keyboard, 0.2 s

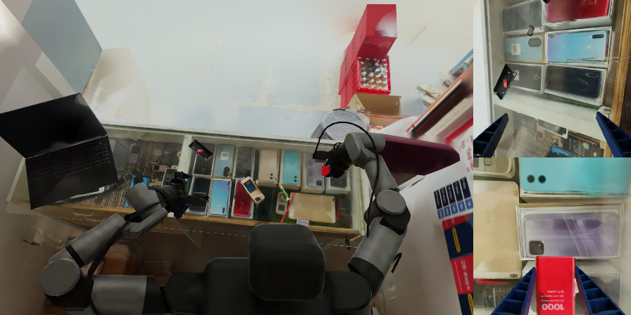R 371 1159 493, -21 98 2, 8 -1 100, 45. L -204 1034 359, 27 85 46, -4 49 -87, 101. Camera 1172, -2 90 43, 100 2 0

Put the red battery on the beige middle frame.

R> a1 r13 s2 x11
